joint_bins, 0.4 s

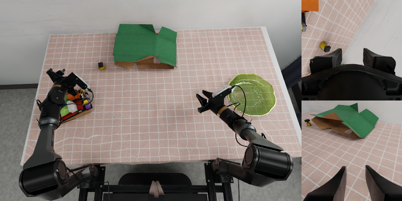R joints -16 84 -22 -63 -48 30, 334 -240 116, 79 46 -41, 50 -87 0, 30. L joints 15 82 -54 -35 11 100, 417 376 210, 83 13 -54, 42 51 75, 39. Camera -6 1 915, 37 0 -93, -4 -100 -2

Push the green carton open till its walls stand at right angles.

128 128 128 128 128 128 76 101 141 124 128 92 143 102
